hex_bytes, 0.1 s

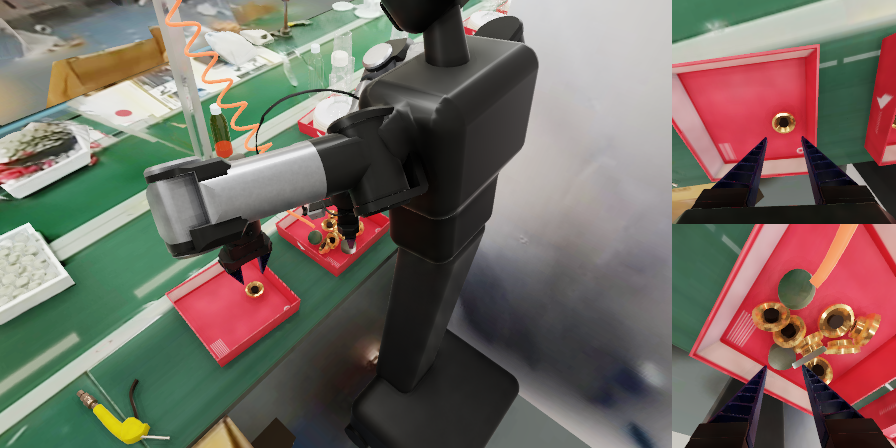R 55 900 782, 1 100 1, 4 -1 100, 52. L -190 866 631, 0 100 0, 79 0 61, 52. Camera 942, 1 73 68, 100 -2 0

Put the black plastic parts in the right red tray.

8007F67D38088078007F38008008008008008007D7
